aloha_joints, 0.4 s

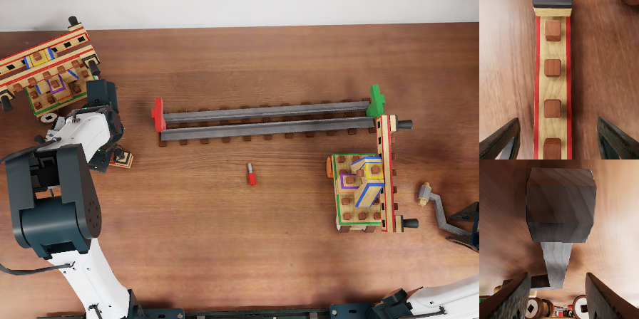R joints -61 115 66 -59 -23 48, 184 -446 23, 20 46 -87, -92 40 0, 49. L joints 7 119 72 -32 -28 -70, 391 376 25, 11 49 -87, 98 -19 3, 68. Camera 31 29 898, 35 0 -94, -3 -100 -1
[0.119, 2.075, 1.261, -0.552, -0.494, -1.214, 0.72, -1.071, 2.011, 1.149, -1.038, -0.406, 0.842, 0.52]

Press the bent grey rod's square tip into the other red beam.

[0.120, 2.070, 1.234, -0.535, -0.489, -1.196, 0.72, -1.072, 2.024, 1.155, -1.040, -0.407, 0.842, 0.52]
